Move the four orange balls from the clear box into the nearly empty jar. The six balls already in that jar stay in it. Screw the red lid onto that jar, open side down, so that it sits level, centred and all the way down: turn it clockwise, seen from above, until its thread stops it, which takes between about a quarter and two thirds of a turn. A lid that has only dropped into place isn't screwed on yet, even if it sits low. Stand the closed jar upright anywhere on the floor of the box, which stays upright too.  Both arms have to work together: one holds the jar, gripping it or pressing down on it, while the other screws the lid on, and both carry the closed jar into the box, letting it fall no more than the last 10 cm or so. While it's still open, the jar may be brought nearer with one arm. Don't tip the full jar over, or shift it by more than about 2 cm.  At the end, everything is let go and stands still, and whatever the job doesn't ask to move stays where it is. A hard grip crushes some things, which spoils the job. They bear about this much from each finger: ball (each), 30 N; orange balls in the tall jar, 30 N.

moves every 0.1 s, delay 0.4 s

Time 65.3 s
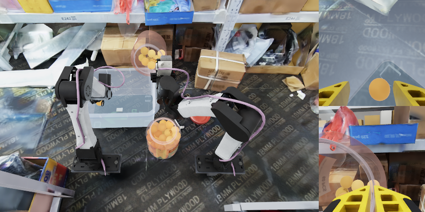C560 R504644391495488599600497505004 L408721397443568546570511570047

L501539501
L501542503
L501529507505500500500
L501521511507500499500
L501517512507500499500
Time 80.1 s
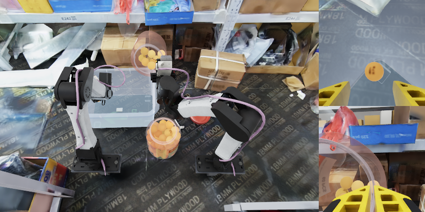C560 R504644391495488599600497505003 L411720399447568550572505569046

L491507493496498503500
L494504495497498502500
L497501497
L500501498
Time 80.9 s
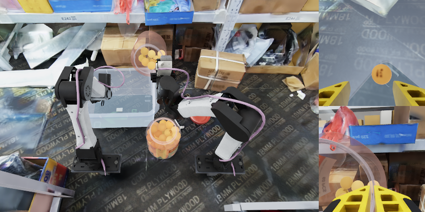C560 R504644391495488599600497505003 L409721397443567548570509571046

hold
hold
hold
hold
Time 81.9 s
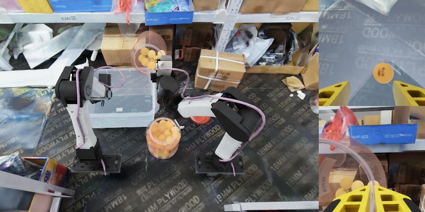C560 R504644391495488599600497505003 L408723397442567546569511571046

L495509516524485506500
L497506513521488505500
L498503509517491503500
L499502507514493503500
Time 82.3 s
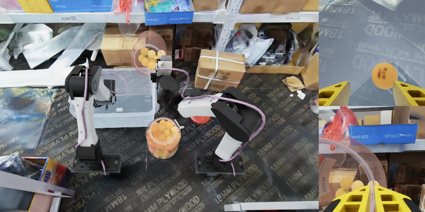C560 R504644391495488599600497505003 L407733399433558545559506580046

L500501505510495502500
L501502503508496501500
L502503502505498501500
L502505501504498501500
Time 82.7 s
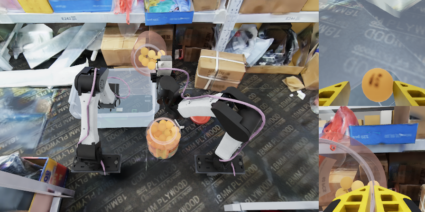C560 R504644391495488599600497505003 L406738402426549547552496586046

L502506500503499501500
L502504499
L502501499
L502499500
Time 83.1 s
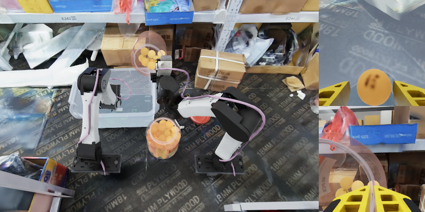C560 R504644391495488599600497505003 L406739403425546547549493587046

L502498500
L501499500
hold
hold
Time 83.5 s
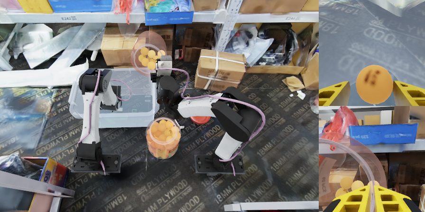C560 R504644391495488599600497505003 L406741403424546547549493587046

hold
hold
hold
L500501498
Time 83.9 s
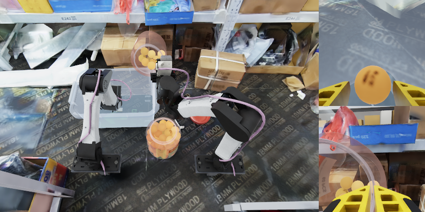C560 R504644391495488599600497505003 L407740403424545547549491587046

L500501498
L500501498
L500501498
hold
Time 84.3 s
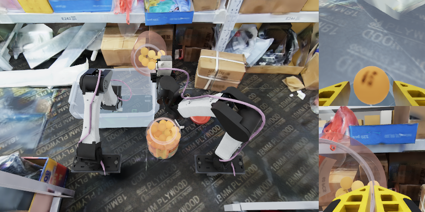C560 R504644391495488599600497505003 L407740403424544548549491587046

hold
hold
hold
L499502502
L497504503
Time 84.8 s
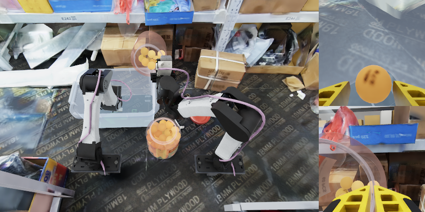C560 R504644391495488599600497505003 L407740403424544547549491587046

L497504503
L496503506
L495502510
L496500510
L496500508
L496499506
L497499505
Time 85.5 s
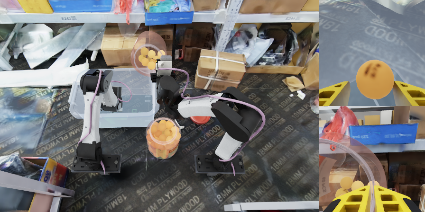C560 R504644391495488599600497505003 L407742402424545547549492587046

L497499505
L497500505
L497500505
L499500504
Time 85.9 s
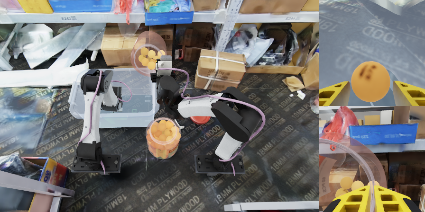C560 R504644391495488599600497505003 L406742403424544547549492587046

L500501502
L501501501
hold
hold
hold
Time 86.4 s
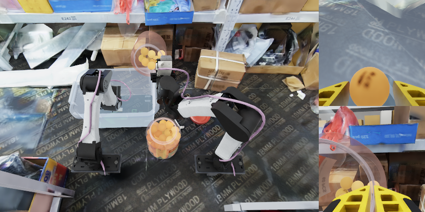C560 R504644391495488599600497505003 L405742404424544547549491587046

hold
L498500499
L495500499
L495500499
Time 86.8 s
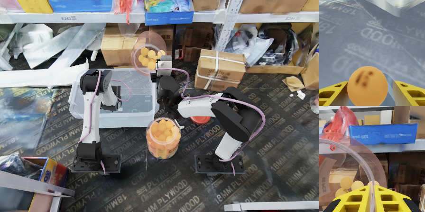C560 R504644391495488599600497505003 L406742404424545548549491586046

L497500499
hold
hold
L500500499500500500495
L500500499500500500495
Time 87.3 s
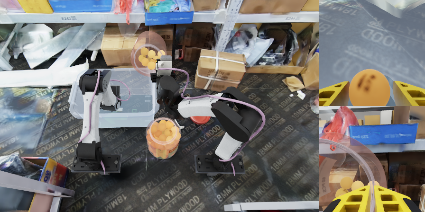C560 R504644391495488599600497505003 L404742405424544548549491587046

L500500499500500500494
L500501498500500500494
L500501498499500500494
L500501498499500500494
L500501498499500500495
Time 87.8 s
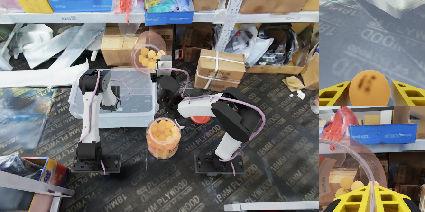C560 R504644391495488599600497505003 L404742405424544548549490587041

L500501498499500500495
L500501498499500500507
hold
hold
